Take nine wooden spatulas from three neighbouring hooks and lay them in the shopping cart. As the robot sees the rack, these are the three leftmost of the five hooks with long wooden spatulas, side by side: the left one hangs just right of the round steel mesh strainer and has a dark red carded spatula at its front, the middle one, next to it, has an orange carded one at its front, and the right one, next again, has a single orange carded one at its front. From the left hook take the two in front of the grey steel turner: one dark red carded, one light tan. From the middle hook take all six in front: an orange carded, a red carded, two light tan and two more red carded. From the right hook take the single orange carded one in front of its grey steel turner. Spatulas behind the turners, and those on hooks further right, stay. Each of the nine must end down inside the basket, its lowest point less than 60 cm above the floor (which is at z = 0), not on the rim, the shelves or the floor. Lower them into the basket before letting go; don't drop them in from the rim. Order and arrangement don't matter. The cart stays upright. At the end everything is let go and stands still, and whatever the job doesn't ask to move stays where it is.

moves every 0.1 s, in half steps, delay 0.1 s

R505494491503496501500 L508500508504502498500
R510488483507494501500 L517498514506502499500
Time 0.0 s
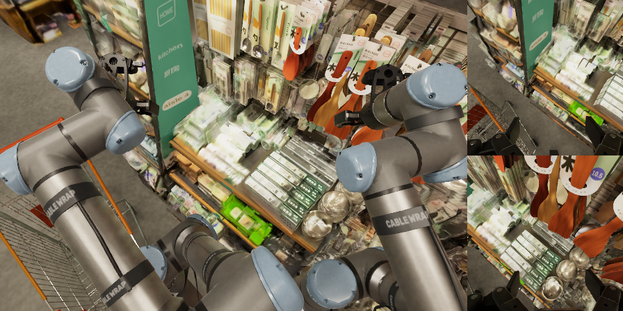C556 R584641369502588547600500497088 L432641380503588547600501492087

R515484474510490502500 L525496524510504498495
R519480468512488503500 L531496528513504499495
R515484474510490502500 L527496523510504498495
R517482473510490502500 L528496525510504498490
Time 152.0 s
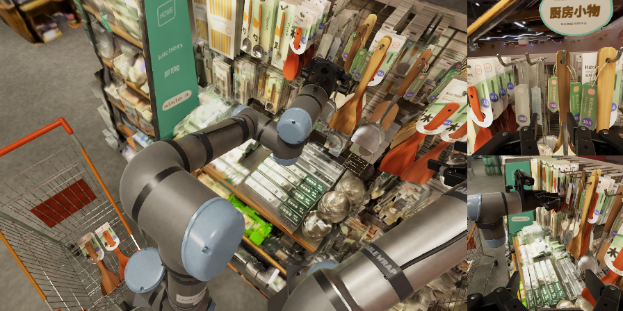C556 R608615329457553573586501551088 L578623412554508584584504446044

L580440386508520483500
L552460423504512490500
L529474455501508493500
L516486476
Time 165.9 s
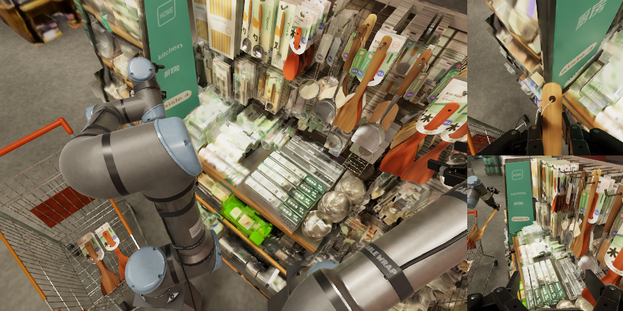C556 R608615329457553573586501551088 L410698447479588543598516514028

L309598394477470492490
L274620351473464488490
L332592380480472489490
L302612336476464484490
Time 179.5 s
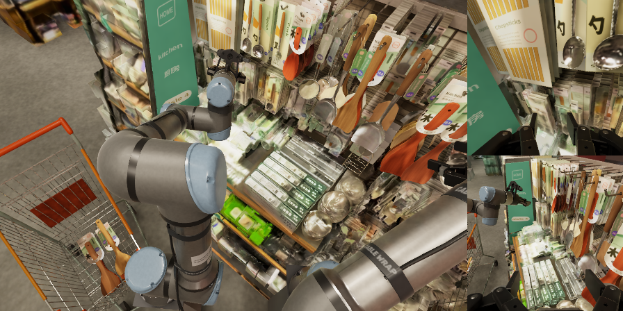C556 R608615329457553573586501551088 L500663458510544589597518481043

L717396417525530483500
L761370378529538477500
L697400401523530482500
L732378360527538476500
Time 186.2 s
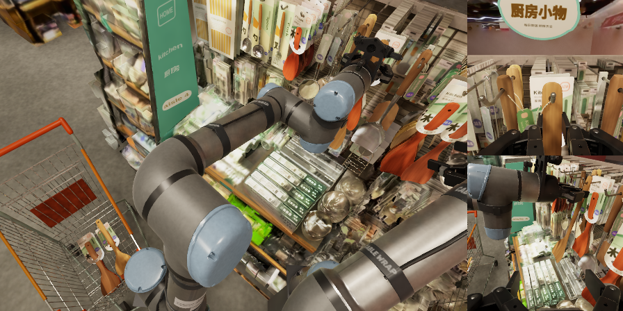C556 R608615329457553573586501551088 L600614408561523575577500437027

L479486476477500518490
L481482476480500515490
L482476477484500513490
L482472479487500510490
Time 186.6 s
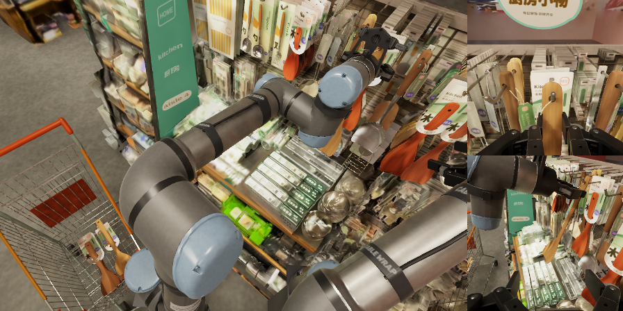C556 R608615329457553573586501551088 L598614406559535573578500437027

L482470479492500506490
L482470479495500504490
L482470477
L479472472
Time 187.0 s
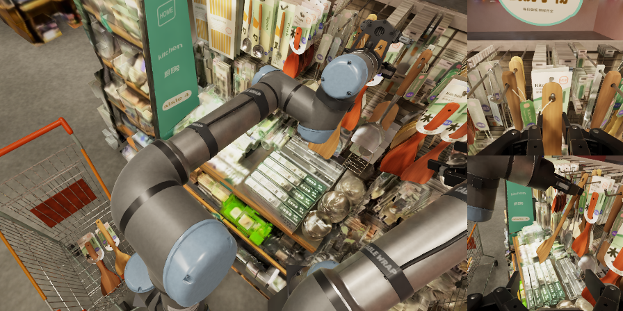C556 R608615329457553573586501551088 L596612403558541571578500437027

L476476469
L472482464
L469486463
L466490462
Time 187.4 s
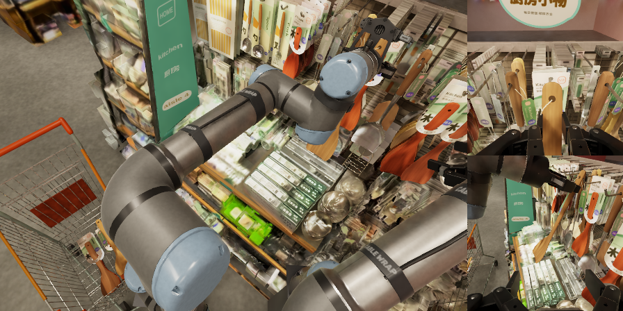C556 R608615329457553573586501551088 L593609400557541571578500437027

L466490460
L466492460
L468492459
L473492468
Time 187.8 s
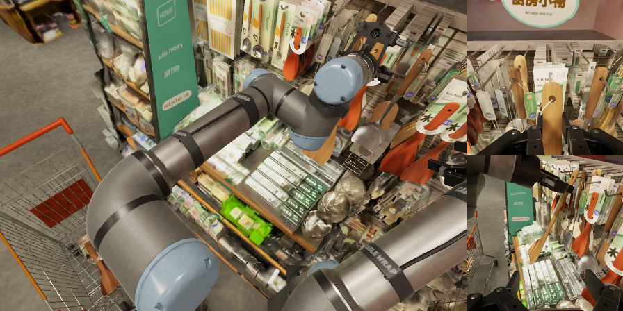C556 R608615329457553573586501551088 L590609396557541571578501437027

L476492469
L477492473
L478492474
L478492474
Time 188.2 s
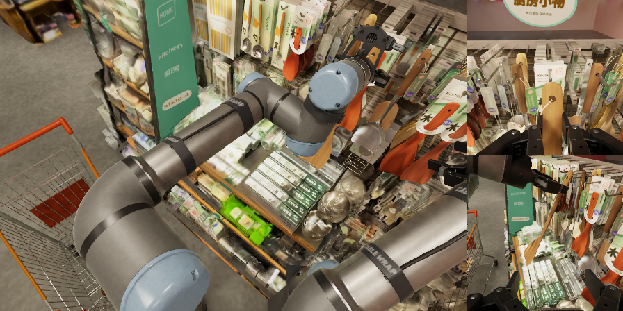C556 R608615329457553573586501551088 L587609392557541571578501437027

L479494476
L481494476
L482494479
L483494481
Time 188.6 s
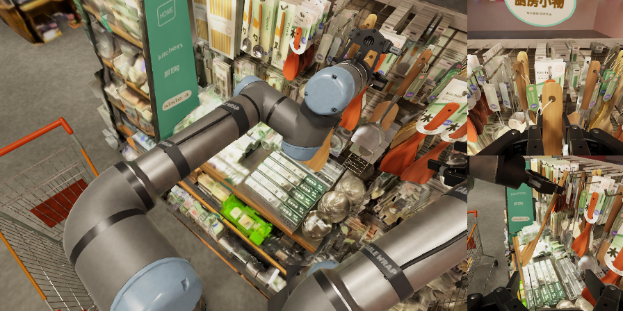C556 R608615329457553573586501551088 L584609389557541571578501437027

L486492482
L486492482
L487492484
L487494486
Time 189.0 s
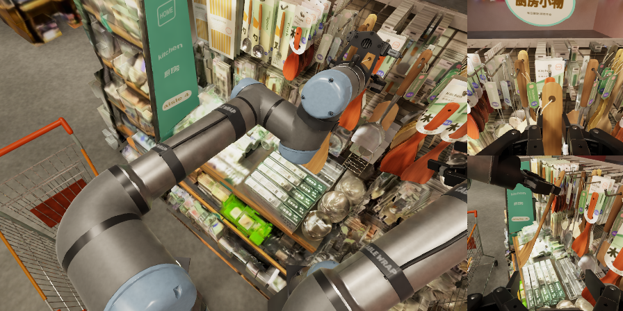C556 R608615329457553573586501551088 L583608387557541571578501437027

L488494488
L491494489
L491494489
L492494491
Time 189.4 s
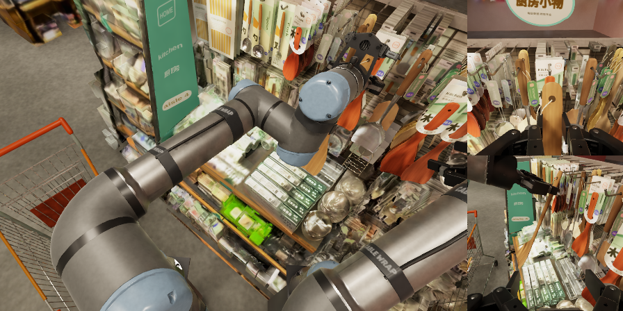C556 R608615329457553573586501551088 L582608386557541571578501437027

L492494491
L492494491
L492494491
L492494492
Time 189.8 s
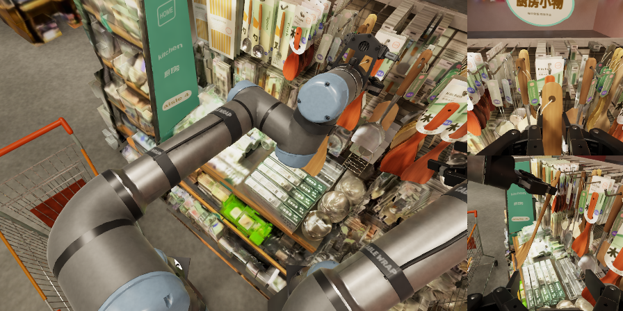C556 R608615329457553573586501551088 L581608385557541571578501437028

L492496492
L494496492
L494496492
L493494490
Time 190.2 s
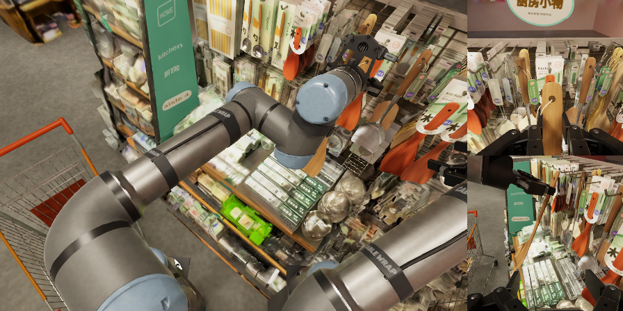C556 R608615329457553573586501551088 L580608384557541571578501437028

L492494491
L492494492
L493494494
L496494495
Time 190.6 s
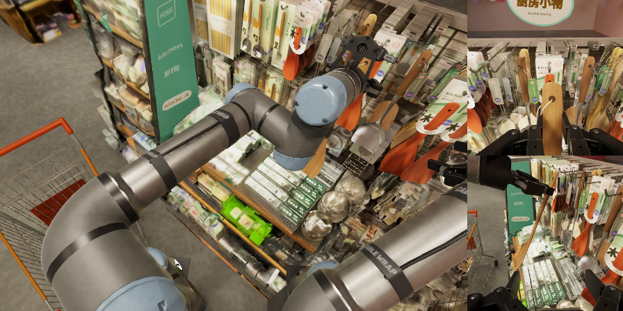C556 R608615329457553573586501551088 L580608384557541571578501437028

L497494497
L499496498
L499496498
hold
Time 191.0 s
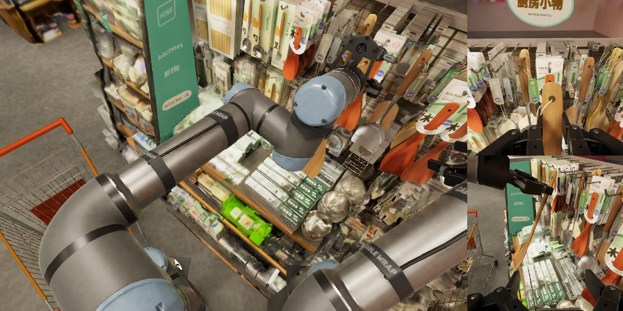C556 R608615329457553573586501551088 L579608383557541571578500437028

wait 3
L497504508
L486514528499496503490
L464532559496490506490
L436554601494484511490
L405580640492478517490
L369602677490470522490
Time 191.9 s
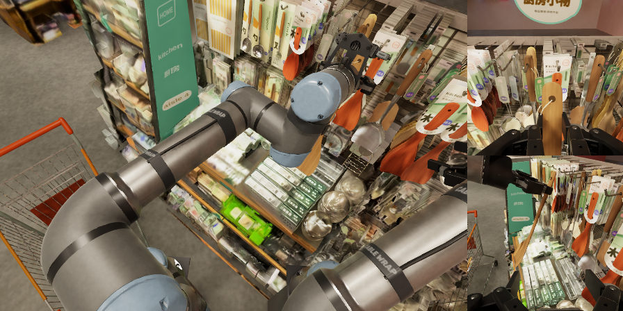C556 R608615329457553573586501551088 L577609387556542572579501439028

L388586645492476517490
L355602666489470520490
L317620684485466521490
L345600651486472519490
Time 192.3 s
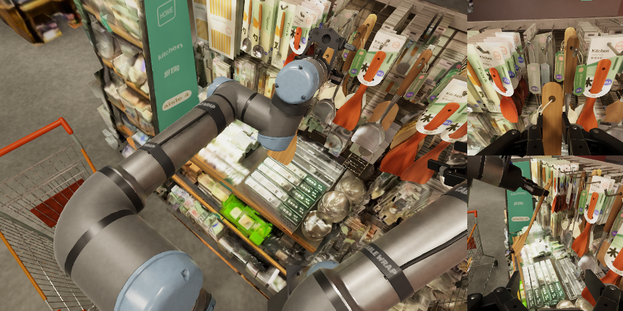C556 R608615329457553573586501551088 L561621408543549576586505449028

L299622670483466520490
L344592625487474516490
L290618646482466519490
L334592610485474515490
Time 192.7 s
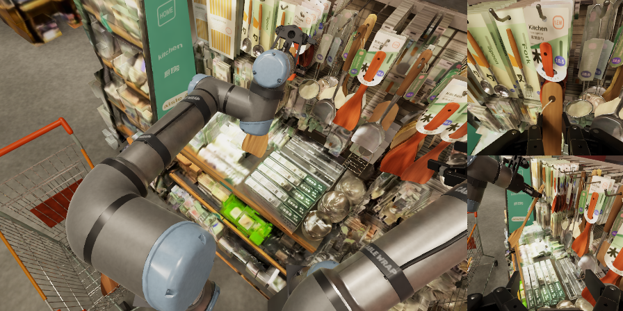C556 R608615329457553573586501551088 L540634427528557577591510460028

L268622629479466518490
L317596595484474513490
L246626608477464516490
L300598581481472512490
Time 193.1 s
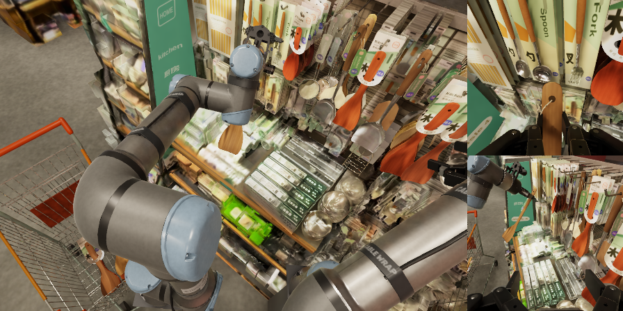C556 R608615329457553573586501551088 L517646442515563576595513471028

L226630586473464514490
L285602561481472510490
L210632558472464512490
L273604538477472508490
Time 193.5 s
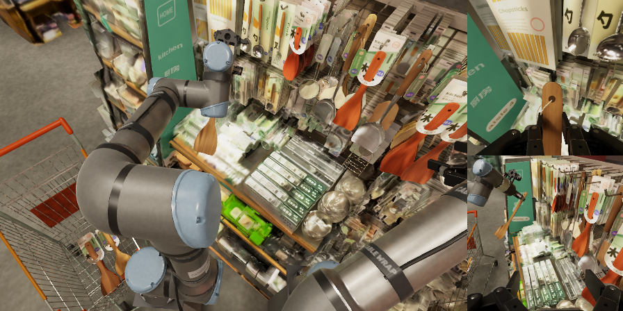C556 R608615329457553573586501551088 L492658451503570572597516481028

L200634525471462508490
L269604513476470506490
L199634491469462504490
L266604486477470503490
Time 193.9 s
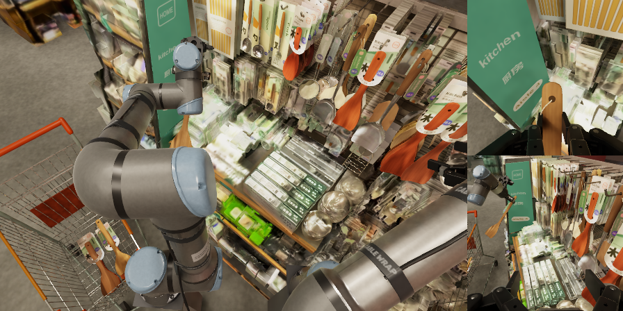C556 R608615329457553573586501551088 L457673456489577562598519494028

L202634457470462502490
L270604461476472499490
L211632427471464497490
L280602437477472497490
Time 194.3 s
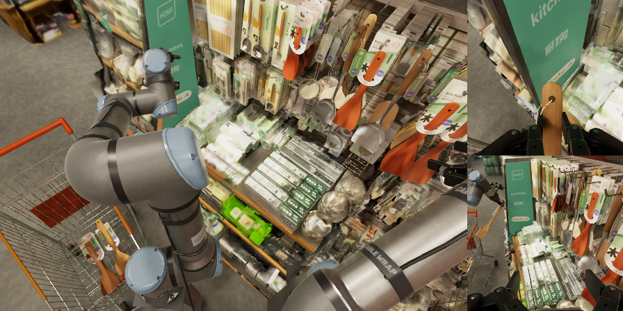C556 R608615329457553573586501551088 L425687453480583552598520505028

L226626397471464493490
L291598413478472494490
L246622369472464490490
L309594392479472492490
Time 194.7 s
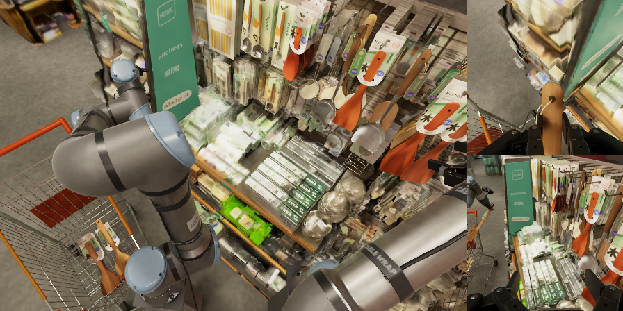C556 R608615329457553573586501551088 L396700443476589539597519516028

L272616347473464488490
L329590379480472489490
L299610333477466486490
L350586368482474488490
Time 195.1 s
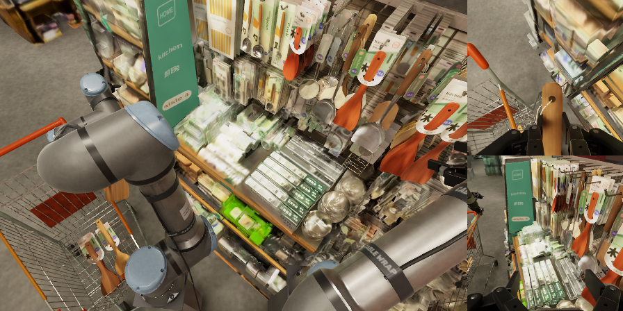C556 R608615329457553573586501551088 L370712428475593527595517527027

L327604324480468483490
L371580361484474487490
L354596321481468482490
L351606287482464477490
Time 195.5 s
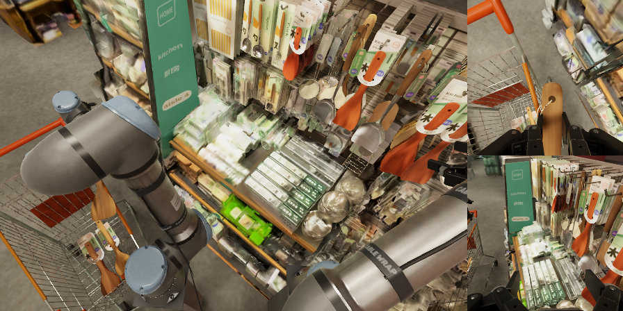C556 R608615329457553573586501551088 L351723410478596517592514538027

L383586322486470482490
L385594297486468478490
L399594289488468477490
L407596276487466475490
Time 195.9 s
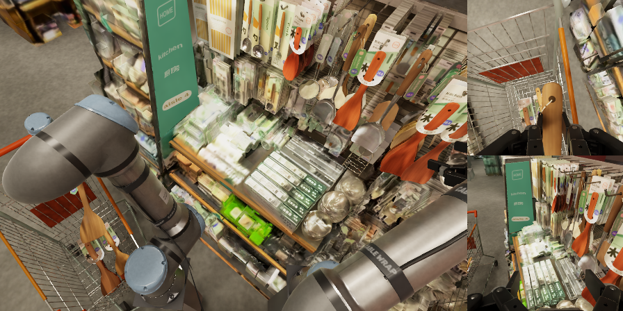C556 R608615329457553573586501551088 L335734388484598508587510549027

L433574322491472480490
L447570329491474480490
L460562343494476481490
L469558355495478483490
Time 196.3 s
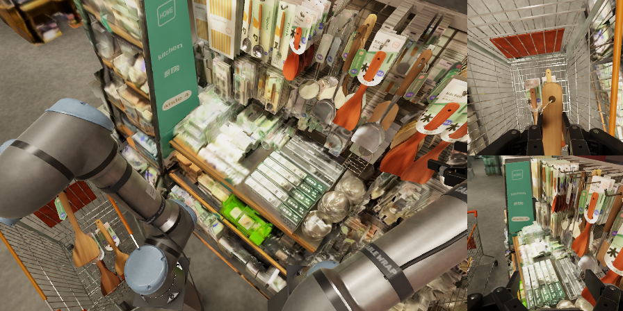C556 R608615329457553573586501551088 L326744364492600502581505559027

L476550373497480484490
L485538404497486488490
L492526436499490492490
L497516462500494496490
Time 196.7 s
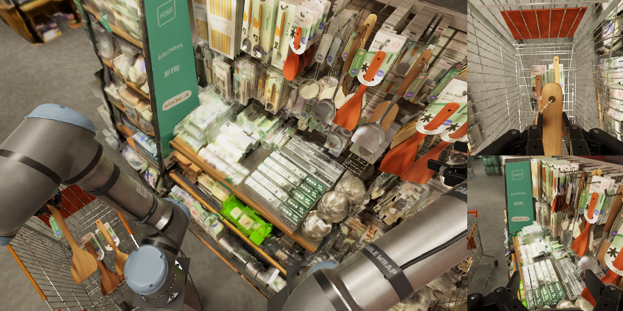C556 R608615329457553573586501551088 L322749349499600500576501565027

L500510478
L500506489
L499504494
L500504496
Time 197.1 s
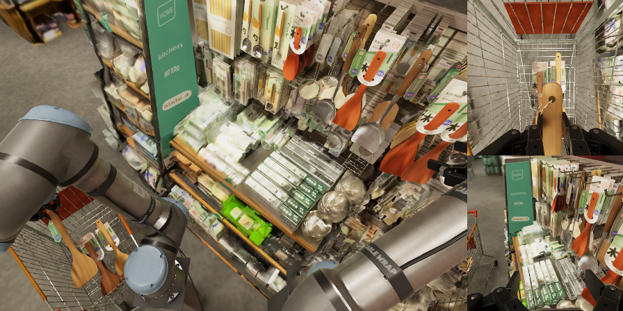C556 R608615329457553573586501551088 L322751346500600500574500567027

L501504497
hold
hold
hold
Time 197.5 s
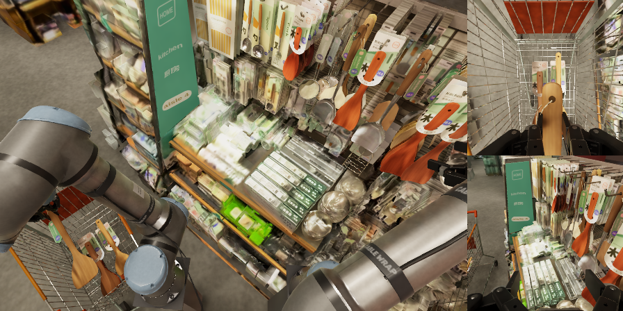C556 R608615329457553573586501551088 L322751346500600500574500567027

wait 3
L493506503
L479526507
L455560512497500499490
L430602519
L411652525497500497490
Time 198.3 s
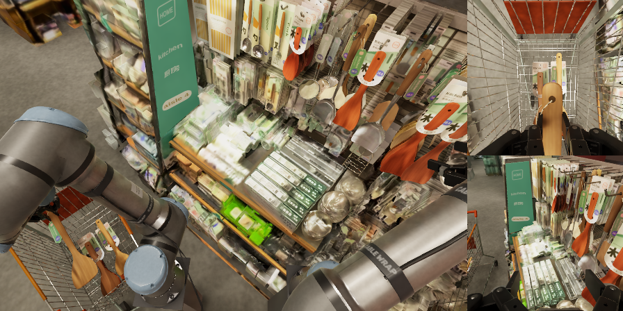C556 R608615329457553573586501551088 L320754346500600500574500567027

L398700530496500495490
L398746530494500496490
L423702524496500495490
L433730522494500496490
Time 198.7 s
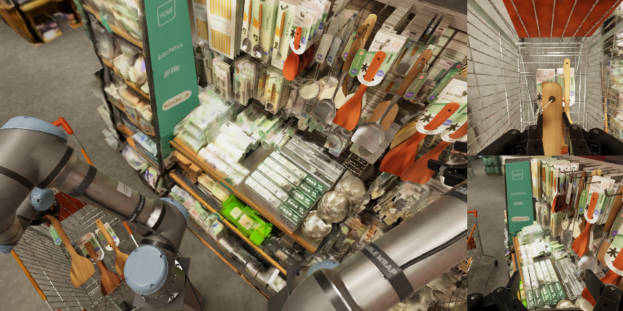C556 R608615329457553573586501551088 L308776349502600498574500567027

L450756519494500496490
L465706515
L477736512
L495750509497500497490
